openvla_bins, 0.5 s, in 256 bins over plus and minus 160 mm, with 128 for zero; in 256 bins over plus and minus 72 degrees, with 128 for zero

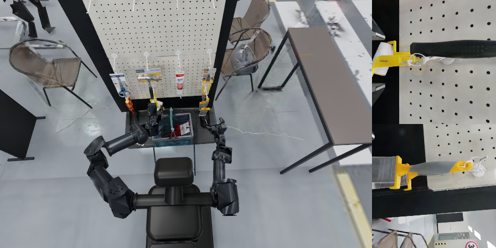R 188 -47 1481, -24 -86 45, 96 -16 22, 107. L -200 -111 1362, -7 -65 76, 100 -6 4, 58. Camera 1505, 1 -46 -89

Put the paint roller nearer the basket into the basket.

128 128 128 128 128 128 255 125 105 154 128 128 127 119
